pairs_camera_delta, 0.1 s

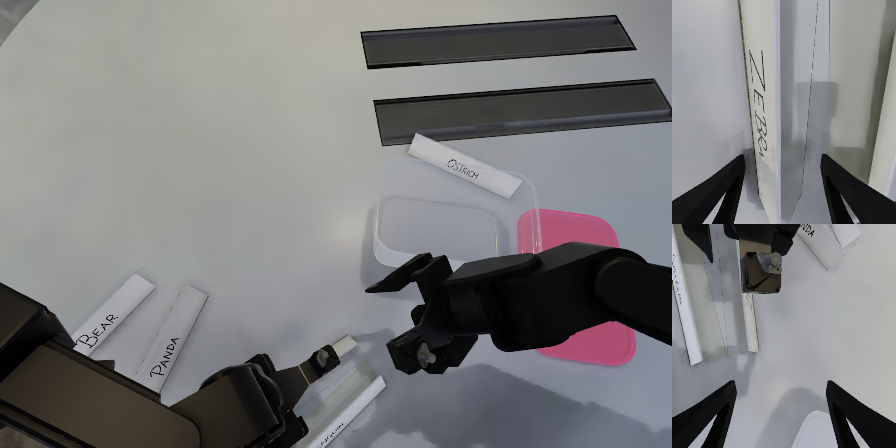R 62 113 435, -67 27 69, -37 -93 0, 69. L -85 246 475, 4 42 90, 56 74 -37, 58. Camera 562, 2 -39 -92

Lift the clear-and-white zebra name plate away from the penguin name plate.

R: position x=+0 y=+0 z=+0 grip=+1 | L: position x=-1 y=+4 z=+7 rotation rx=-0.3 ry=-0.3 rz=+0.3 grip=+2
